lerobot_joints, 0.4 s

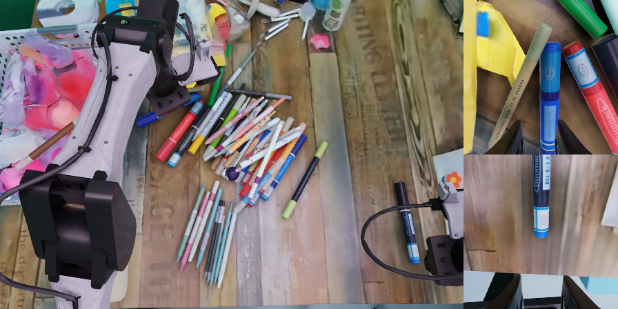R joints -32 67 44 -67 0 -26, 141 -315 91, -1 1 -100, -9 -100 -1, 29. L joints -17 147 135 -69 0 54, 509 74 46, 16 -5 -99, -94 -32 -13, 26. Camera 157 8 723, 31 -5 -95, -15 -99 0
{"right_j1.pos": -31.5, "right_j2.pos": 67.0, "right_j3.pos": 43.9, "right_j4.pos": -67.2, "right_j5.pos": -0.2, "right_j6.pos": -26.3, "right_grip.pos": 29, "left_j1.pos": -17.1, "left_j2.pos": 146.7, "left_j3.pos": 134.8, "left_j4.pos": -68.7, "left_j5.pos": 0.1, "left_j6.pos": 54.3, "left_grip.pos": 26}

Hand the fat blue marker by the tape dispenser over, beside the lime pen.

{"right_j1.pos": -31.5, "right_j2.pos": 67.0, "right_j3.pos": 43.9, "right_j4.pos": -67.2, "right_j5.pos": -0.2, "right_j6.pos": -26.3, "right_grip.pos": 30, "left_j1.pos": -17.1, "left_j2.pos": 150.4, "left_j3.pos": 135.7, "left_j4.pos": -69.2, "left_j5.pos": -0.1, "left_j6.pos": 54.8, "left_grip.pos": 27}
